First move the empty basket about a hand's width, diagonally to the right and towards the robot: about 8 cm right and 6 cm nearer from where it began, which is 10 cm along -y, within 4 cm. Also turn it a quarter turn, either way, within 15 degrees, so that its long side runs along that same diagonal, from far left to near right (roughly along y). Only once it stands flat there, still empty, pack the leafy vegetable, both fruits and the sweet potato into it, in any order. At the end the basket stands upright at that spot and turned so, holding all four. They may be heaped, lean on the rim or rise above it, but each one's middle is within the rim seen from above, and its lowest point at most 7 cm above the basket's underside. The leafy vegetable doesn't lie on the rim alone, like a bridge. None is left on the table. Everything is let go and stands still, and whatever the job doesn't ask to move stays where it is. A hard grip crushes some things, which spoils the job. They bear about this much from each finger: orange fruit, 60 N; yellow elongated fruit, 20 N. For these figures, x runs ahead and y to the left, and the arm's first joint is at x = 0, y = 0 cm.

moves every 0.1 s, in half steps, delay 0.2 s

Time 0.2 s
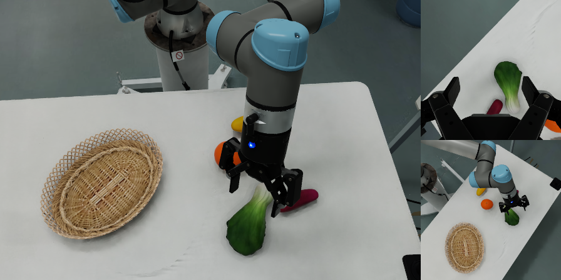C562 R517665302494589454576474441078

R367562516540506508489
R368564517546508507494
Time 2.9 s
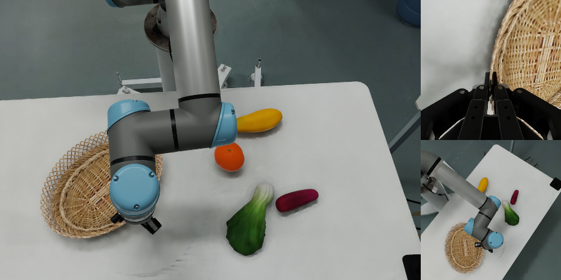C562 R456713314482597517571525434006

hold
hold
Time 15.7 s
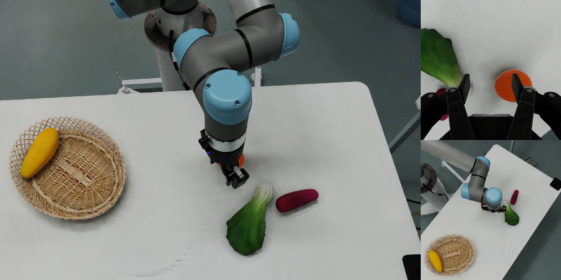C562 R510698333500600500552500415062

R651520470500520500500
R635532473500516500500
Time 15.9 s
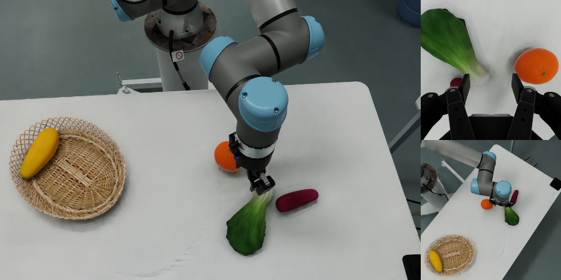C562 R527699329500600500544500410062

R621542477500512500500
R575544485499506502500
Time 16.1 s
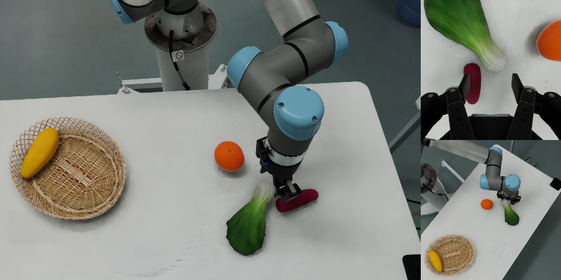C562 R537701327500600500540500408062

R543538492
R511522496
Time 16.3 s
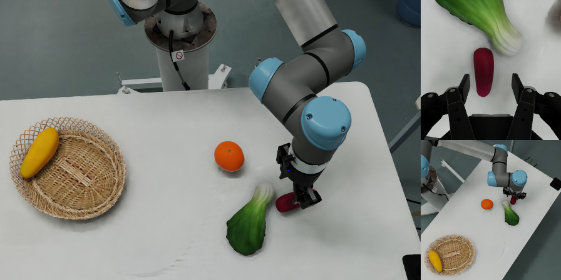C562 R549706325500600501536500407062

R506512500
hold
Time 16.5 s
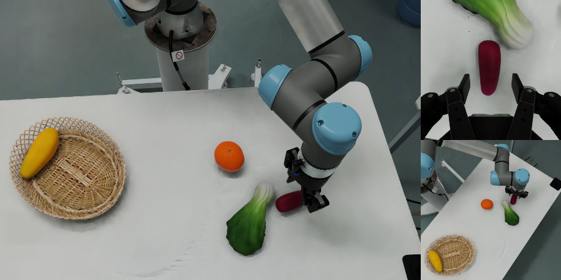C562 R550708324500600500536500407062

hold
hold
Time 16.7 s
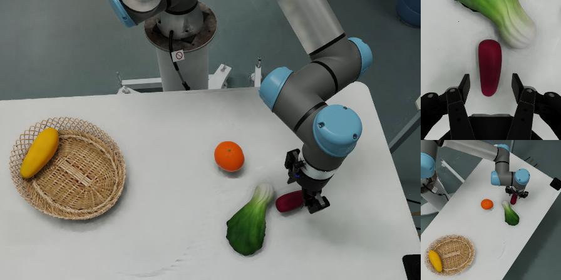C562 R550709324500600500536500407062

R500514500
R500526500
R500546500
R500556500
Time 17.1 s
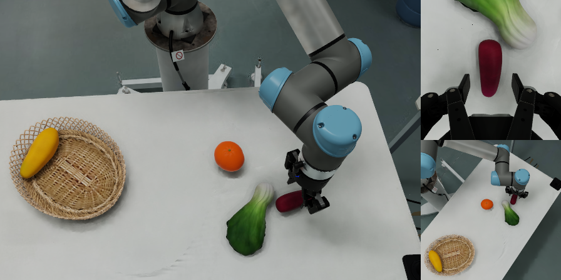C562 R550711324500600500536500407062

R500550500
R500534500
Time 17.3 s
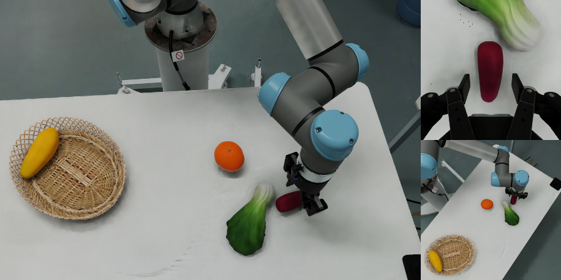C562 R550716324500600500536500407062

R500514500500500500460
R500506500500500500460
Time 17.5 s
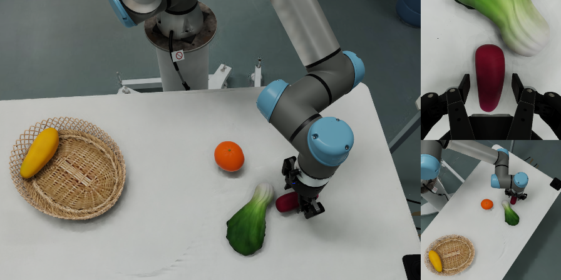C562 R550719324500600500536500407062

R500500500500500500463
R500500500500500500481
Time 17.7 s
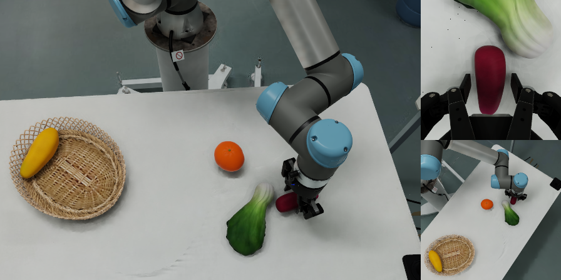C562 R550720324500600500536500407042

R500500500500500500484
R500500500500500500484
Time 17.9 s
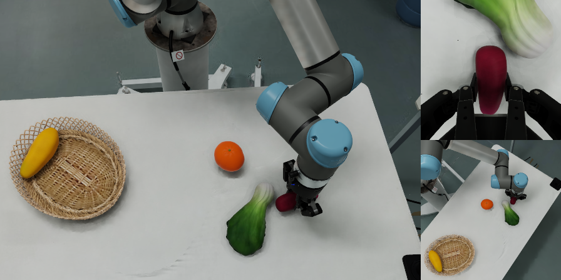C562 R550720324500600500536500407038

R500472500500500500484
R500446500
R490426502
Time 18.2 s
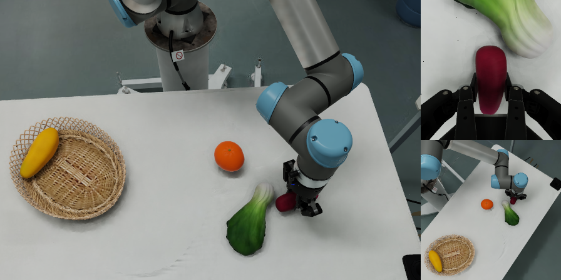C562 R550720324499600500536500407038

R481428505
R482454503
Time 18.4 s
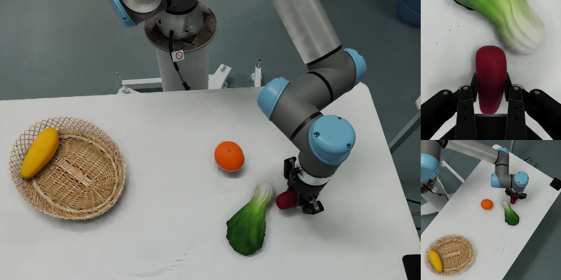C562 R550715325499600500536501407038

R492478501
R498496499
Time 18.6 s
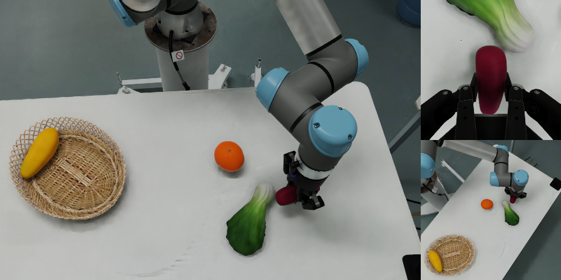C562 R548709325499600500536500407038

R498496499
R498496499
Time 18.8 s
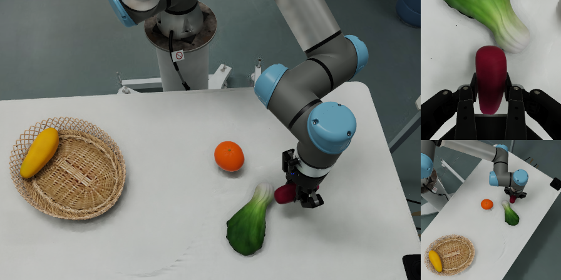C562 R548708325499600500536500407038

R500496500
hold
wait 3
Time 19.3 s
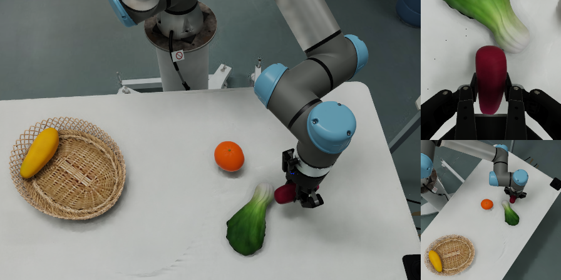C562 R548708325500600500536500407038

R482488503
R464478509
R415464520
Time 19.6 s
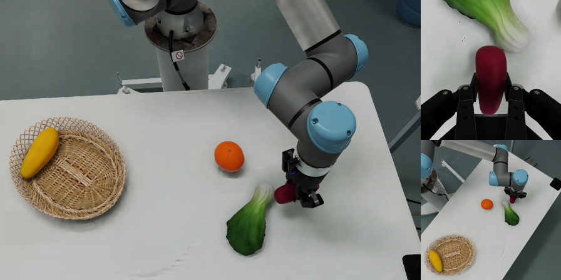C562 R547707325500600500536500407038

R382460529
R354462534
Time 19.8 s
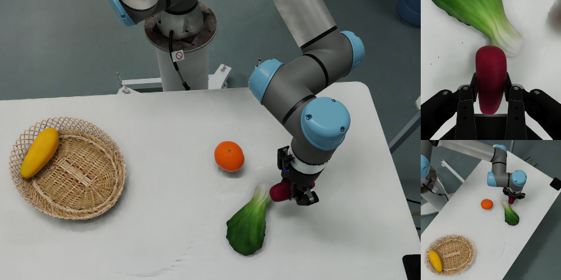C562 R541704327499600500536500407038

R353468535
R348476537500502500490
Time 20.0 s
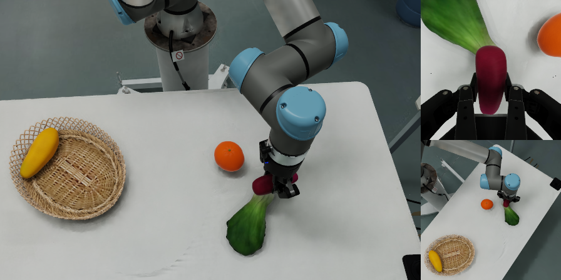C562 R531701329499600500536500407038

R348480537
R350486536
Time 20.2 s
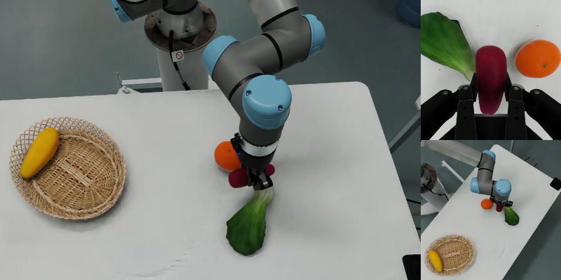C562 R514698334499600500536500407038

R350486536
R348490537
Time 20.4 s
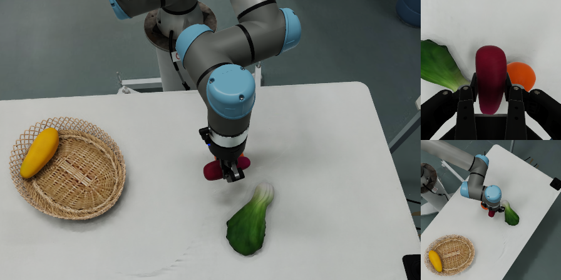C562 R500697337499600500535500406038

R348492537501502498490
R347496536
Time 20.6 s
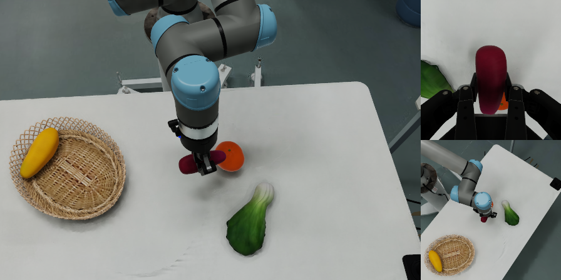C562 R486695340499600500535500406038

R347498536
R347504539
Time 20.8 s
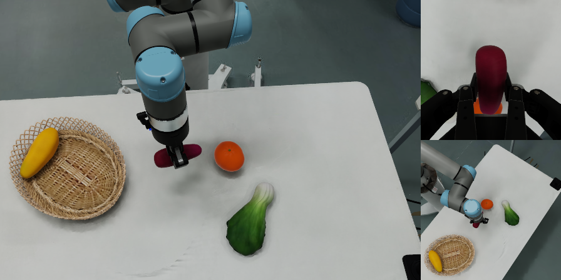C562 R472695344500600501535501406038

R347508539
R348518537500502500490
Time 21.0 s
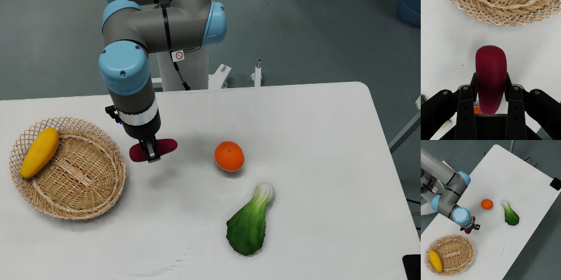C562 R461695346500600501535501406038

R350526536
R357548534
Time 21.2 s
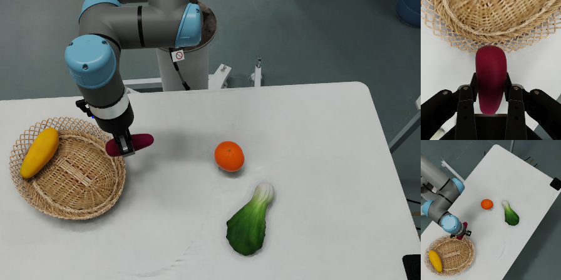C562 R447696350500600501534501406038

R362564533
R397582526
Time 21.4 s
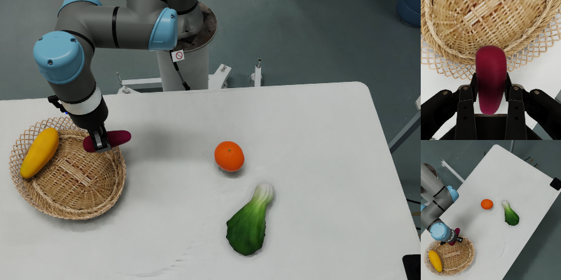C562 R430699354500600500534500406038

R429588519
R468572510
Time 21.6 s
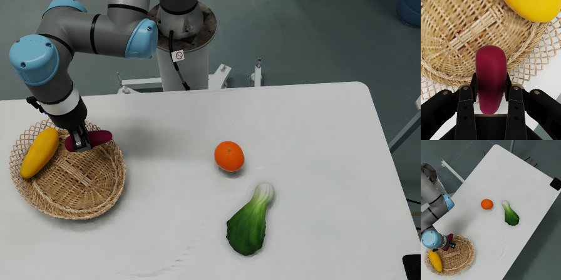C562 R421704356500600500534500406038

R483552504
R497524500500500500514
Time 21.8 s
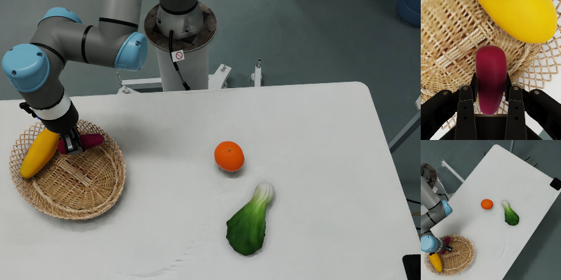C562 R416712357500600500534500406038

R499512502500500500511
R499502502500500500511
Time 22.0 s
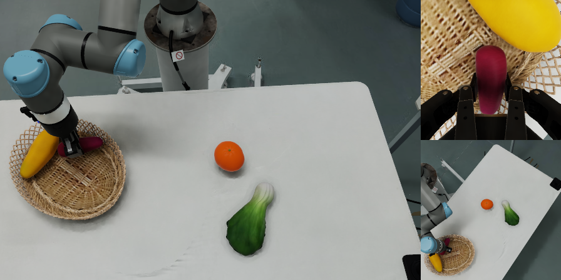C562 R415716358500600500534500406038

hold
hold
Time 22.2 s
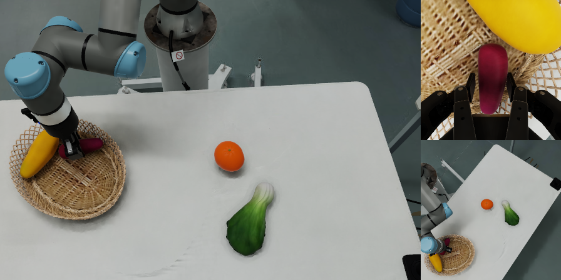C562 R415717358500600500534500406048

hold
hold
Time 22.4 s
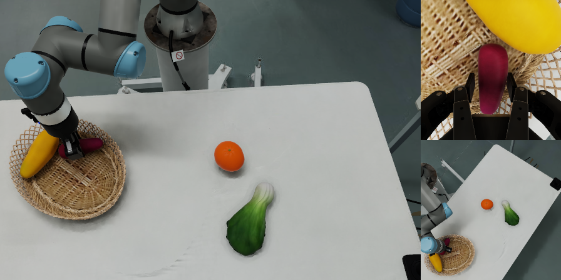C562 R415717358500600500534500406049

R500480500
R501460498
R539434488500496500500
R576424478500492500500
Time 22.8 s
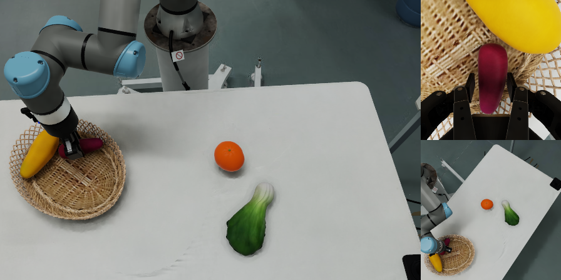C562 R415714358500600501534501406049

R621436465500484500523
R634456461500478500523
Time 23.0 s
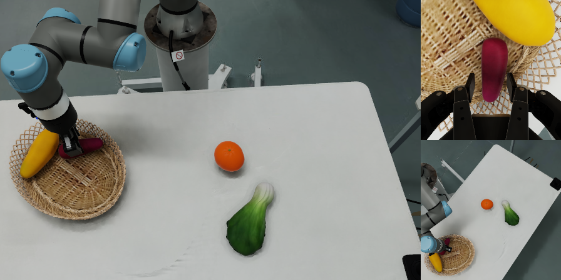C562 R421707356500600501536501407049

R647478459500472500521
R645482458499472502507
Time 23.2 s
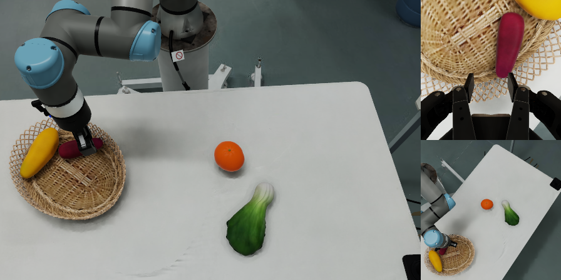C562 R433703353500600501542501409065

R647488459499470502500
R647490459500468500500
